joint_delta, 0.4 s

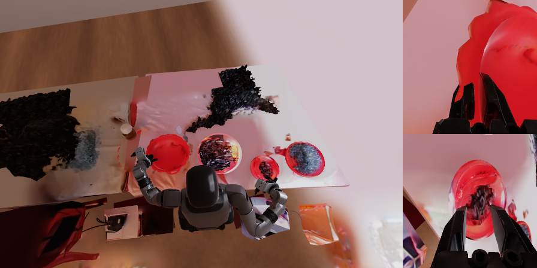R joints 35 -23 -53 -9 -14 -33 61, 116 -338 86, 73 8 -68, 65 -41 64, 26. L joints -21 37 31 4 -37 75 -14, 313 295 53, 70 -16 -69, 15 -92 36, 6. Camera -194 7 1223, 47 -2 -88, -7 -100 -2

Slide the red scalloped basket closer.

R494506487560417382437499 L444481474536512488517494
